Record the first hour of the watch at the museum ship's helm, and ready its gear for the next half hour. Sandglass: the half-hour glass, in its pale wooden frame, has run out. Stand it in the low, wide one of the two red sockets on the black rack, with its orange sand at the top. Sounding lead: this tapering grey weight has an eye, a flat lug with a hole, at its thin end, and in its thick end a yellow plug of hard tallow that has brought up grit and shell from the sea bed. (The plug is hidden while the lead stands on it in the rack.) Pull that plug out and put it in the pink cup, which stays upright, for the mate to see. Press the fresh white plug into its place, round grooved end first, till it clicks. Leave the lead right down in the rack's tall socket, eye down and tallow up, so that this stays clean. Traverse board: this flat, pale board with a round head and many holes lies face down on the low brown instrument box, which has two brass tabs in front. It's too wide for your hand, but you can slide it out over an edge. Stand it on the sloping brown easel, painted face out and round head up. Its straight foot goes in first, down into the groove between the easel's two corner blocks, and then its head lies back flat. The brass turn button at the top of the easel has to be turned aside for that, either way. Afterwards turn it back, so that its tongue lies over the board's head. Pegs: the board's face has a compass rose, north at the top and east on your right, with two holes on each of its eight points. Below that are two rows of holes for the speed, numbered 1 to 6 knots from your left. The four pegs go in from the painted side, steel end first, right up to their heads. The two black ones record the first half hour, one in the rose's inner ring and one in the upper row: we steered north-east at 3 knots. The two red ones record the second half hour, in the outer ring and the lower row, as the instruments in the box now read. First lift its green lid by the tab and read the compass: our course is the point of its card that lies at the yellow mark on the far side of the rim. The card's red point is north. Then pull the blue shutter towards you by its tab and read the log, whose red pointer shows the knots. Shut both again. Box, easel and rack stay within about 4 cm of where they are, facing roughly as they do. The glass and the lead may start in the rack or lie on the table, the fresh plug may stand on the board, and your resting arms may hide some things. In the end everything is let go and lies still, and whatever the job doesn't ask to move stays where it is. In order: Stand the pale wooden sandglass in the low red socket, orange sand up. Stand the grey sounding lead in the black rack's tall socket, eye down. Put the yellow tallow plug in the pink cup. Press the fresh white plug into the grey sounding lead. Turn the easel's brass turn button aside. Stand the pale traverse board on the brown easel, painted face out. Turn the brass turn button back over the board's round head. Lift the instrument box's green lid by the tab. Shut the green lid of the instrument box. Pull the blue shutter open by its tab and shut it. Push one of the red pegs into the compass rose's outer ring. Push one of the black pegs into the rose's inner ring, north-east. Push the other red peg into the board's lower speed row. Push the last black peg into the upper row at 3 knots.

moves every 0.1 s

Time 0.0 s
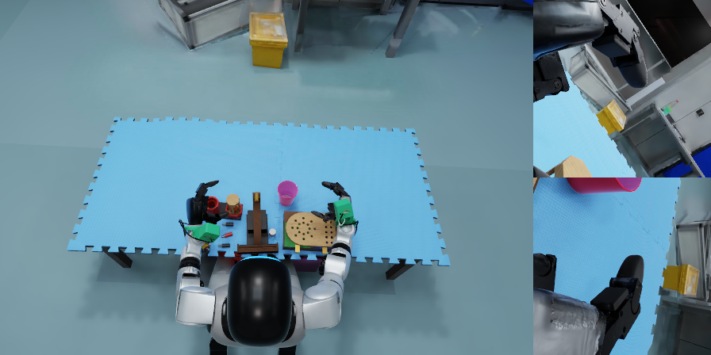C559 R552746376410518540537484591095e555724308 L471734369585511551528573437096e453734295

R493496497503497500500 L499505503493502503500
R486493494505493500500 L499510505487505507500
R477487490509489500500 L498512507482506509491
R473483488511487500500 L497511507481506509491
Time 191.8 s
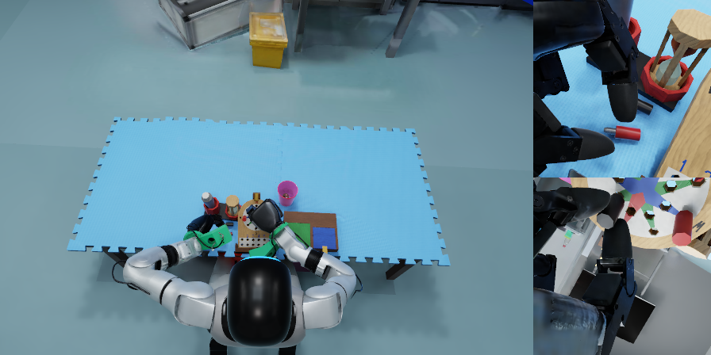C559 R503745359504576565414470541010e558725304 L471761347562578496492501400018e428704302

R501506504
R501504502
R501501501
hold
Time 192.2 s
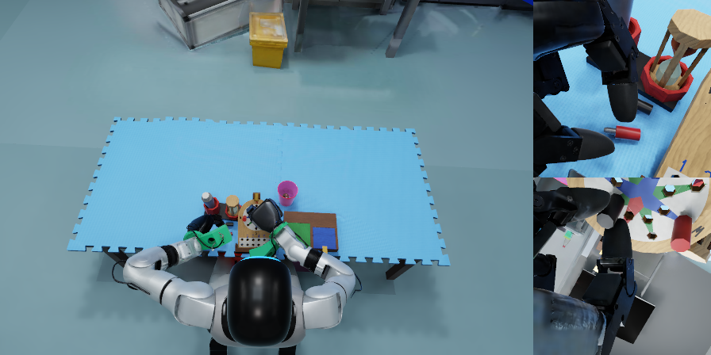C559 R503746360504576565414470541010e557726304 L471761347562578496492501400018e428704302

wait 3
R501501501499501499519
R501501501499501499519
R501501501500501500515
R500500500500500500510
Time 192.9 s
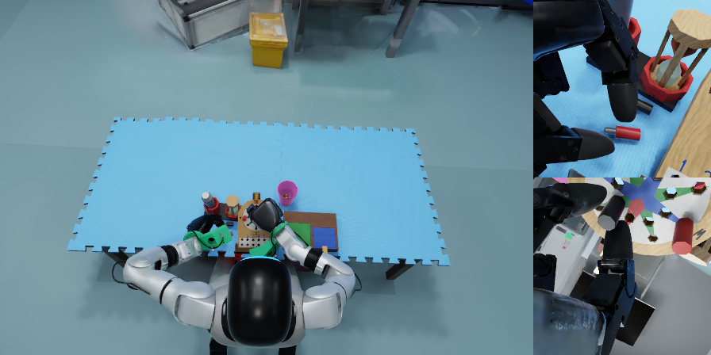C559 R504746360505576565414471542016e557725304 L471761347562578496492501400018e428704302

R499500500500500500508
R500500499500500500506
R500500499500500500506
R500500500500500500505
R500500500500500500505
R500500499500500500505
R500500500500500500505
R500500500500500500505
R500493493500500500505
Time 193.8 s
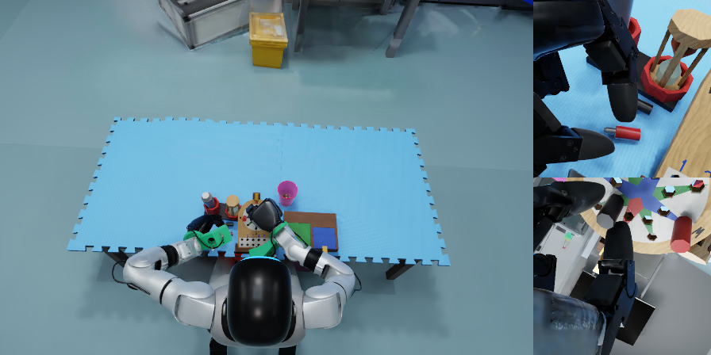C559 R503746360505576564414471542019e557725304 L471761347562578496492501400018e429704302

R501486487501500500505
R500480485501498501505 L500504503499495507505
R499479486501496501505 L500508506498490514505
R498480490500489501505 L500511507497487519506
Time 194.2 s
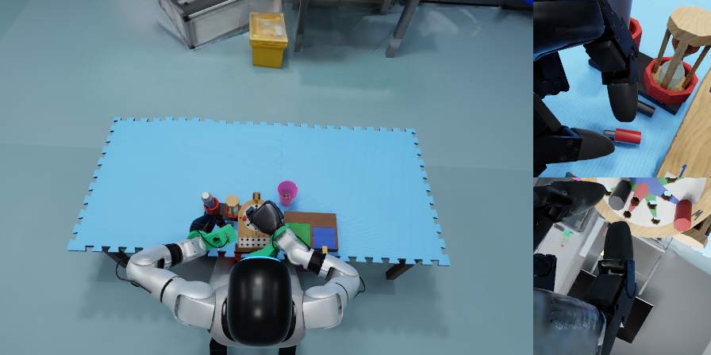C559 R503742355504576564413470540019e560725303 L472762348557582499496501400018e430705304

R496480494499482502505 L498511506497486521506
R495479494497477502505 L497509506498486520506
R494478492496476503505 L496508506498487519505
R495476490496476504505 L495506505498488517505
